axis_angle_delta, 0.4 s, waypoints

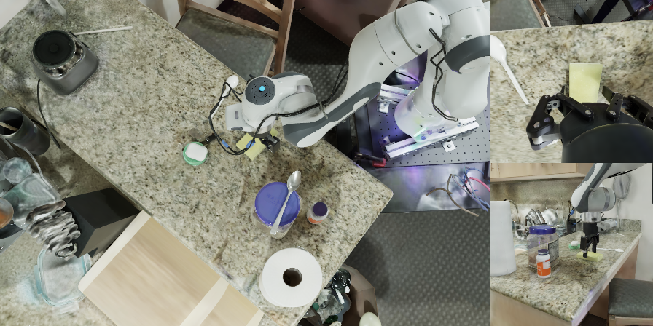R 543 109 16, 0 0 -100, -70 72 0, 87. Camera 601 573 1401, -1 -27 -96, -100 4 0

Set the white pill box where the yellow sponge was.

position: 1.2 0.3 2.4; rotation: 0.00 -0.01 -1.00 11.3
